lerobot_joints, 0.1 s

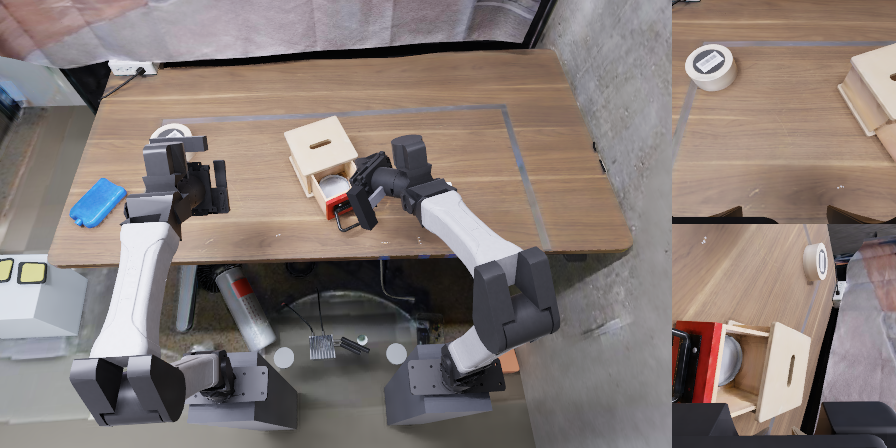R joints 17 91 62 -8 -30 -104, 436 -72 188, 53 68 -51, 40 34 85, 19. L joints 1 74 71 -43 1 1, 332 257 219, 70 1 -71, 0 -100 0, 73. Camera -111 -8 938, 47 0 -88, -4 -100 -2
{"right_j1.pos": 16.5, "right_j2.pos": 90.6, "right_j3.pos": 62.5, "right_j4.pos": -8.3, "right_j5.pos": -30.0, "right_j6.pos": -104.0, "right_grip.pos": 26, "left_j1.pos": 1.1, "left_j2.pos": 73.8, "left_j3.pos": 70.8, "left_j4.pos": -42.6, "left_j5.pos": 0.5, "left_j6.pos": 0.9, "left_grip.pos": 99}

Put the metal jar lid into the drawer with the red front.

{"right_j1.pos": 15.9, "right_j2.pos": 89.1, "right_j3.pos": 62.1, "right_j4.pos": -12.0, "right_j5.pos": -32.9, "right_j6.pos": -106.2, "right_grip.pos": 25, "left_j1.pos": 1.1, "left_j2.pos": 73.8, "left_j3.pos": 70.8, "left_j4.pos": -42.6, "left_j5.pos": 0.5, "left_j6.pos": 0.9, "left_grip.pos": 99}
